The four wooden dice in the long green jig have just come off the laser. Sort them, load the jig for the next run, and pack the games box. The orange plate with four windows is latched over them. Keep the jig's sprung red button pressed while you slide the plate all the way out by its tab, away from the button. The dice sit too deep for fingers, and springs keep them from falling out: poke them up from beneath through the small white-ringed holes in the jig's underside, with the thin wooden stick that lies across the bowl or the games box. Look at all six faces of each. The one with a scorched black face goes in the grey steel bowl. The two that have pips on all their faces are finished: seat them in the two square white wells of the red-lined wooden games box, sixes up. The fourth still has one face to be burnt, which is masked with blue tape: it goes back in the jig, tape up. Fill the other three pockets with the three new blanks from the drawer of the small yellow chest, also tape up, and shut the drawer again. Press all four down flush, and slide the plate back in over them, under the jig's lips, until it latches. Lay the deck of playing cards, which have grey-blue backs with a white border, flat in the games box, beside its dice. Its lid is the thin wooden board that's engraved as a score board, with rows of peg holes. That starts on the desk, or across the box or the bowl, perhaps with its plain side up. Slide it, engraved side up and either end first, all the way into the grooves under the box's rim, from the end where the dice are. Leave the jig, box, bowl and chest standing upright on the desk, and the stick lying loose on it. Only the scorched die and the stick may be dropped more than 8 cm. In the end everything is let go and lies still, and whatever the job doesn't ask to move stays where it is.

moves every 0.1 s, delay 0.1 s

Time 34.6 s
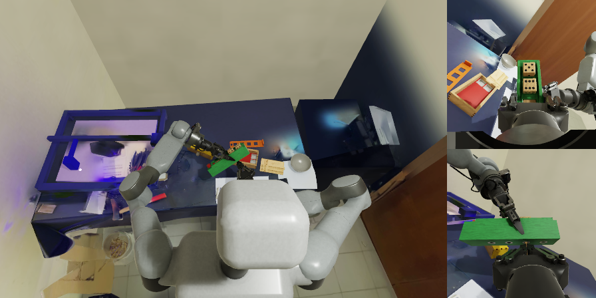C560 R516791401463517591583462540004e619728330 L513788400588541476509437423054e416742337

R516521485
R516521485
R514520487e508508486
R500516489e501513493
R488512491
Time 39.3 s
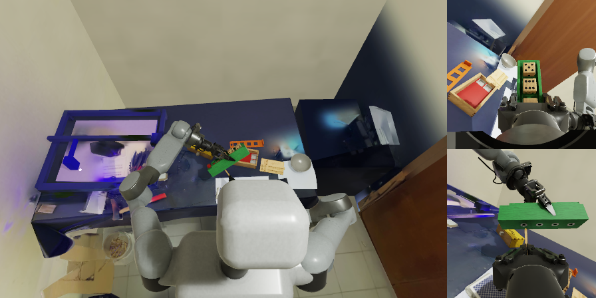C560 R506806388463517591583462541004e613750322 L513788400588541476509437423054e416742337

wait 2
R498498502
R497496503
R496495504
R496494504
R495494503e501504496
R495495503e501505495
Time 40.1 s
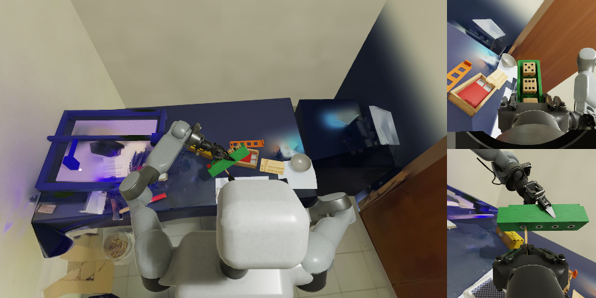C560 R505804389463517591583462540004e612750322 L513788400588541476509437423054e416742337

R496498500
R494499499
R492499498
R490500498
R492496501
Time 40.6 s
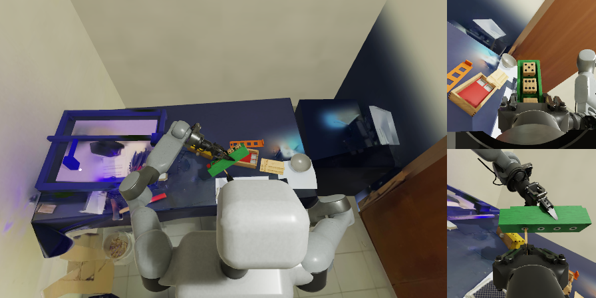C560 R503804389463517592583462540004e612752321 L513788400588541477509437423054e416742337

R496495503e501503496
R494491506e501503496
R494490507
R493489507
R491487508
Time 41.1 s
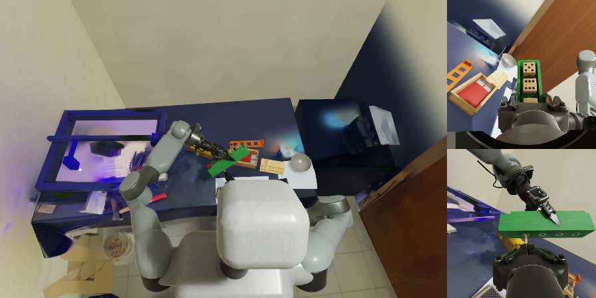C560 R501801391464517591583462540004e611753321 L513788400588541476509437423054e416742337

R490485509
R490485509
R493489506
R496492503
R502499498
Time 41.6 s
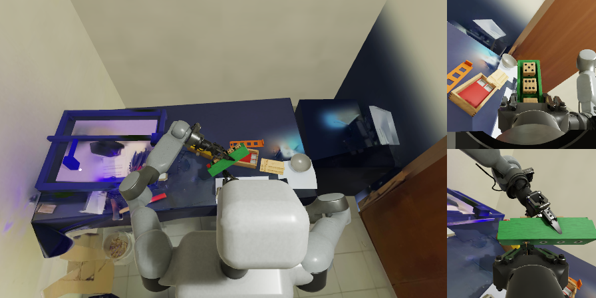C560 R498798394464518591583462541004e610752322 L513788400588542477509437423054e416742337

R507506493
R512514488
R515522484
R515522485e508506484
R514520486e508506485
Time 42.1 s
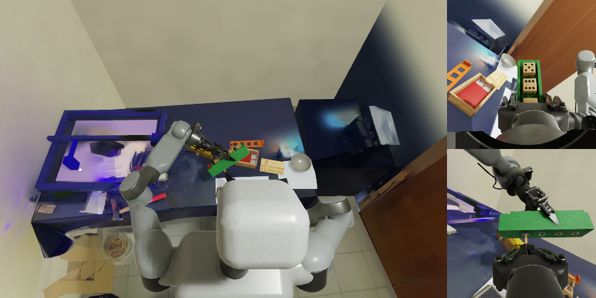C560 R502802390463516591583462540004e612753320 L513788400588541476509437423054e417742337

R509513492
R504506497
hold
hold
R506508494499500500496 L500512499507503505490
R512516488498499500496 L500524498514506510490
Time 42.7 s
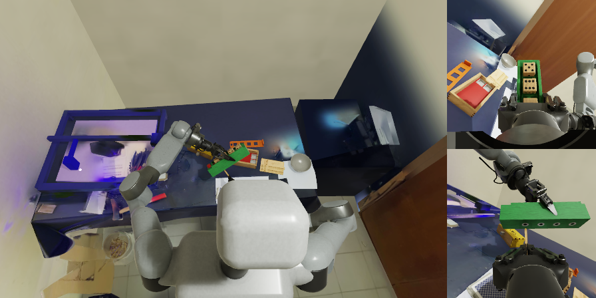C560 R505806387463516591583462540004e615753316 L513789400587543477510438422054e416742337

R523523482492491494496 L502533496520510514490
R530524480487483489496 L503538495524513516490e498486507
R539513488485480487497 L504542494525514517490e498487506
R538507493484478486497 L503543493526514518490
R537502497485478486497 L503546492524514517490
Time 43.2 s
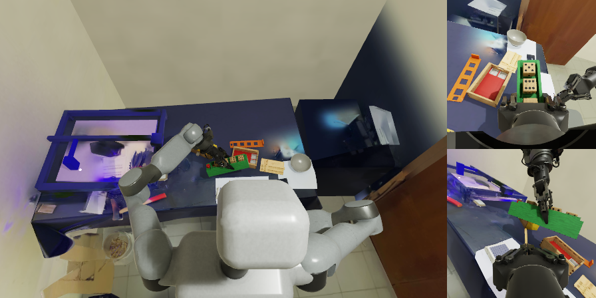C560 R514818377444540572563463569004e630737310 L512809400566574485507475404054e416738339

R538501499486479486497 L504548491522513516490
R536501498486479487497 L504544494514508509490
R534501499486478487497 L505538493505504503490
R533503500486478486497 L500530498
R531503501486478486497 L499521500
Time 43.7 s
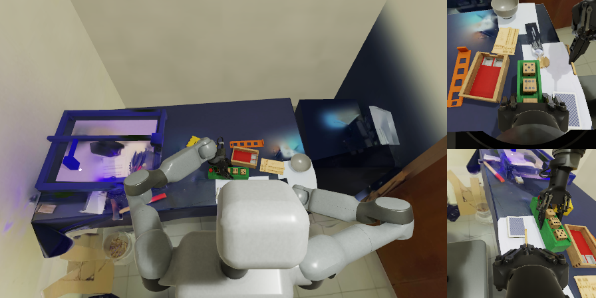C560 R529822370436571529518478596004e639715305 L513831397549587497495500400054e418741339

R527507500485478487497 L500513501
R525513499485478487497 L501509500
R515523502491485492497 L501507500
R505531504497493496497 L501506500
R502530497498497498497 L501504500
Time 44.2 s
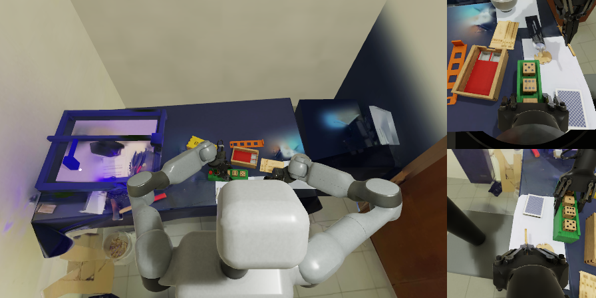C560 R541829370448585493484498599004e633712318 L513836397549587498496500400054e420743338

R500524496 L501503500
R499512499499500500522 L500503500
R500505498499500500522 L500503500
R499501499500500500518 L500503500
R499501499500500500505 L500503500
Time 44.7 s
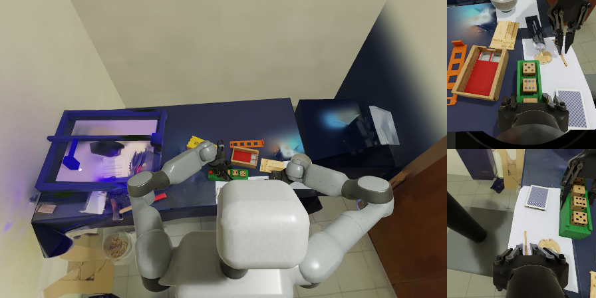C560 R541837369449585491482500598022e630715321 L513836398549587498495500400054e420743338

L500503500
L500503500
L500503500
L500503500
L500503500
L500503499
L500503499
L500503499
L500503499
L500503499
L500503499
L500503499
L500503499
L500503499
L500503499
L500503499
R500487500 L500503499500501500515
R500474500 L499503499500501500515
R495463510504491497514 L488500500500500502513
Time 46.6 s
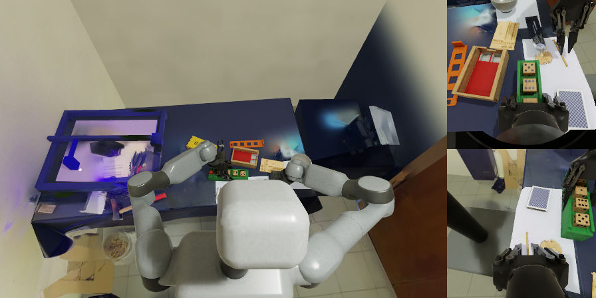C560 R541835368449585490482501598025e629714322 L514836398549587498495500400059e420743338

R489460518507483495514 L478495502
R479468527510474493511 L473492504500500503500
R475479530511469492500 L474492503500500503500
R473486531512467490500 L487494502500500502460
R474488530511468490500 L494498501500500501460
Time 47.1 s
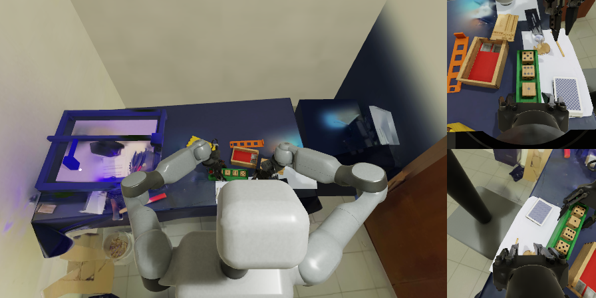C560 R535822376464592485446493584038e621706332 L504835398546589497495500400063e415741337

R473487529511468490500 L500499500500501500460
R474487530511467490500 L500499500500501500460
R473487529511467490500 L500500500500500500460
R474487529511468490500 L500501500500500500460
R475490527511469490500
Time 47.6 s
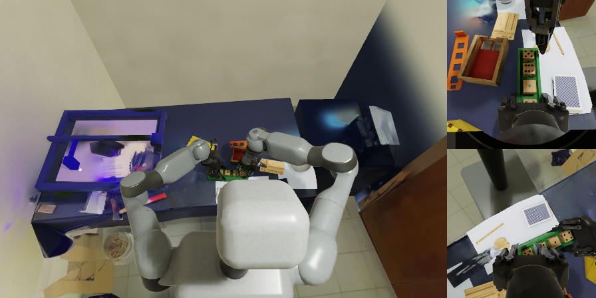C560 R523817389488599490408493538038e599700348 L503835398546589497495499400054e415740337

R476493526511471491500
R484506516506482494500
R492517508503492497500
R500515503
R501507499
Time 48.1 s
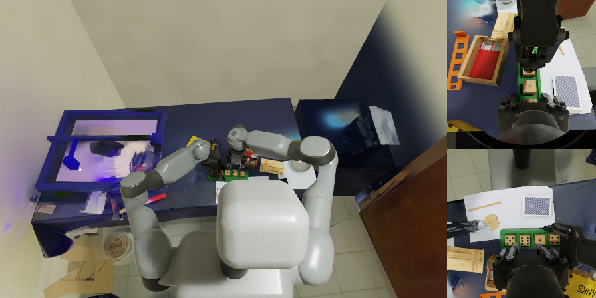C560 R515818397500600500400500505038e584698354 L503835398546589497495500400054e415740337

hold
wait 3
R501507500
R501515499500501500500
R501518498
R500517498
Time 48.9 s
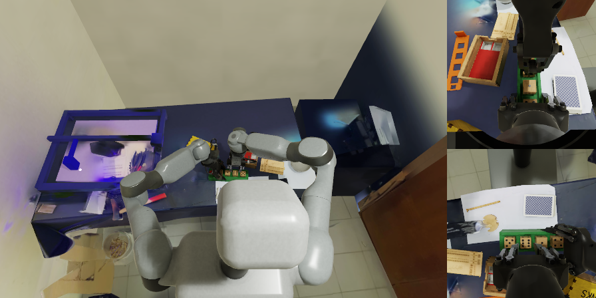C560 R515823397500600500400500505038e583700354 L503835398546589497495500400054e415740337

R500510500500500500461
R500504499499500500461
R500500500500500500472
R500500501500500500473
R500500501500500500473
